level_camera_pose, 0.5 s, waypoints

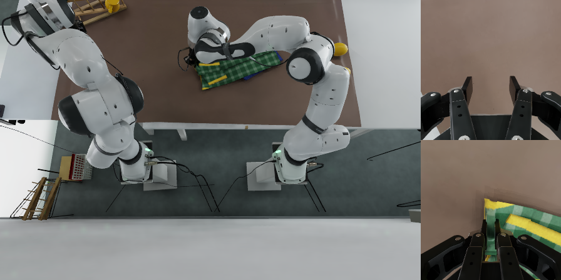R -72 1094 685, -10 99 -3, 87 11 48, 12. L -555 908 652, 0 100 -1, 22 1 98, 51. Camera 1139, 0 97 25, 100 0 0
R482773421490599497587511548012 L361727413500600499522501598051

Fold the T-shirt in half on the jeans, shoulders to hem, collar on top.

R503744427460591493580539545000 L361727413500600500522500598051
